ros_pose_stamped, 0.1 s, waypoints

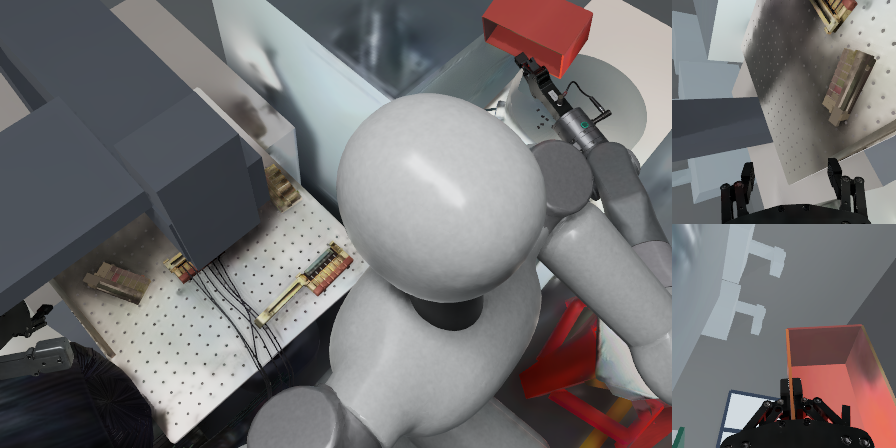R 178 -540 243, 93 -36 8, 7 37 93, 3. L 533 318 165, 40 -76 -52, -43 35 -83, 70. Camera -60 256 1085, 29 -34 -89, -76 -65 0
right_pose: {position: {x: 0.1779, y: -0.5404, z: 0.2427}, orientation: {x: 0.478, y: 0.482, z: 0.294, w: 0.673}}
right_gripper: {position: 0.0030}
left_pose: {position: {x: 0.5326, y: 0.3175, z: 0.1646}, orientation: {x: -0.302, y: 0.818, z: -0.485, w: 0.064}}
left_gripper: {position: 0.0698}

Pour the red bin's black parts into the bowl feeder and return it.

right_pose: {position: {x: 0.2252, y: -0.5099, z: 0.2031}, orientation: {x: 0.523, y: 0.439, z: 0.368, w: 0.632}}
right_gripper: {position: 0.0000}
left_pose: {position: {x: 0.5324, y: 0.3180, z: 0.1650}, orientation: {x: -0.304, y: 0.819, z: -0.482, w: 0.067}}
left_gripper: {position: 0.0701}
